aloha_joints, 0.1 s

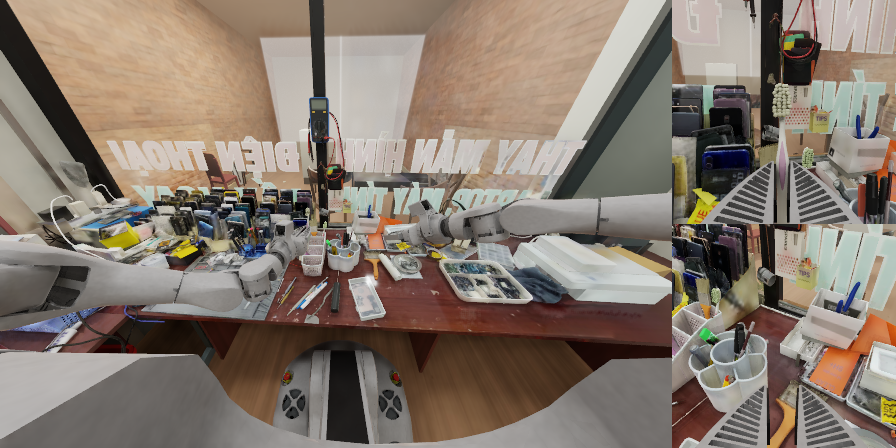R joints 21 -79 -128 -119 87 -14 -9, 381 -183 207, 69 42 -58, 52 -85 0, 25. L joints 20 64 110 -114 -67 -28 44, 422 148 212, 96 -23 -15, -23 -97 4, 11. Base. Camera -235 25 618, 86 0 -50, 0 -100 0
[0.343, 1.116, 1.923, -1.988, -1.172, -0.490, 0.761, 0.09, 0.367, -1.374, -2.226, -2.070, 1.516, -0.248, -0.153, 0.21, 0.000, 0.000, 0.000]

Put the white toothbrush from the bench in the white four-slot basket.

[0.411, 1.023, 1.887, -1.844, -1.131, -0.629, 0.782, 0.04, 0.367, -1.374, -2.226, -2.070, 1.516, -0.248, -0.153, 0.22, 0.000, 0.000, 0.000]
